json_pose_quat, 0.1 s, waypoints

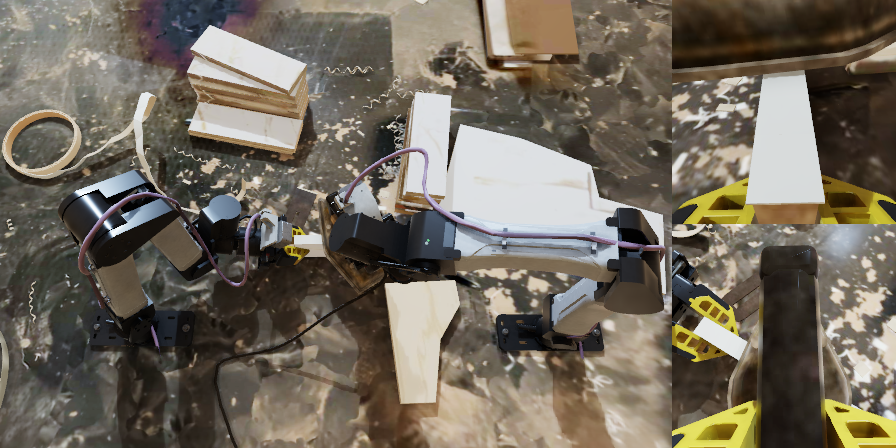R 144 -15 173, 54 35 -77, 55 -83 0, 26. L 161 85 43, 3 -96 -29, -100 -3 0, 16. Camera -179 6 962, 39 1 -92, 1 -100 -1
{"right": {"position": [0.144, -0.015, 0.173], "rotation": [0.099, -0.900, -0.270, -0.328], "gripper": 0.026}, "left": {"position": [0.161, 0.085, 0.043], "rotation": [0.413, 0.576, -0.561, 0.427], "gripper": 0.016}}

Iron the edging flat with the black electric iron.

{"right": {"position": [0.141, -0.056, 0.163], "rotation": [0.079, -0.906, -0.278, -0.311], "gripper": 0.000}, "left": {"position": [0.161, 0.086, 0.043], "rotation": [0.414, 0.572, -0.564, 0.428], "gripper": 0.000}}
